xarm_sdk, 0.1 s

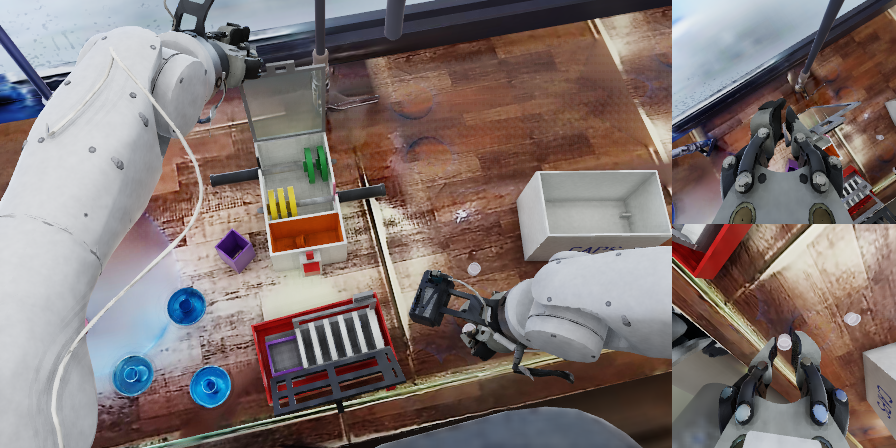R 327 -192 54, 15 21 -97, 82 -57 0, 19. L 699 46 280, 63 -40 -67, -53 -85 0, 0. Camera 188 38 898, 37 -8 -92, -21 -98 0
right.set_servo_cartesian([326.6, -191.8, 54.0, 179.8, -15.0, 55.1])
right.set_gripper_position(135)
left.set_servo_cartesian([699.4, 46.2, 279.7, 179.9, -48.0, -32.2])
left.set_gripper_position(0)

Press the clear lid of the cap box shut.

right.set_servo_cartesian([326.7, -191.5, 54.0, 179.7, -15.0, 55.1])
right.set_gripper_position(0)
left.set_servo_cartesian([663.8, 46.5, 276.2, 180.2, -46.1, -32.9])
